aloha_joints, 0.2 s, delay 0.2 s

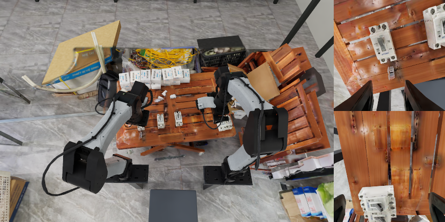R joints 8 93 68 -67 -7 -89, 266 -172 97, -5 11 -99, 99 12 -4, 97. L joints -18 71 52 -64 -3 -9, 209 172 110, 15 1 -99, -15 -99 -3, 37. Camera -136 36 883, 46 1 -89, 2 -100 0
[-0.314, 1.233, 0.911, -1.111, -0.055, -0.157, 0.38, 0.143, 1.615, 1.187, -1.176, -0.117, -1.553, 0.99]

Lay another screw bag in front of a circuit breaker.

[-0.300, 1.419, 1.070, -1.076, 0.011, 0.125, 0.39, -0.033, 1.575, 1.075, -1.105, -0.128, -1.789, 1.00]
